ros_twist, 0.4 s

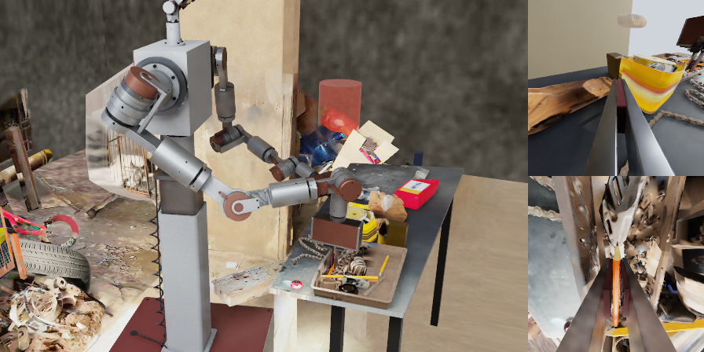R 541 -172 28, -4 6 -100, 97 -25 -5, 6. L 564 204 97, 73 -65 -21, -67 -75 0, 0. Base. Camera 576 -1790 908, -15 93 -34, 99 16 0

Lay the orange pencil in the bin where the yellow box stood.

right_twist: {linear: {x: -0.001, y: 0.028, z: 0.019}, angular: {x: 0.11, y: 0.01, z: -0.02}}
right_gripper: {position: 0.000}
left_twist: {linear: {x: 0.000, y: 0.000, z: 0.000}, angular: {x: 0.00, y: 0.00, z: 0.00}}
left_gripper: {position: 0.000}
cmd_vel: {linear: {x: 0.000, y: 0.000}, angular: {z: 0.000}}
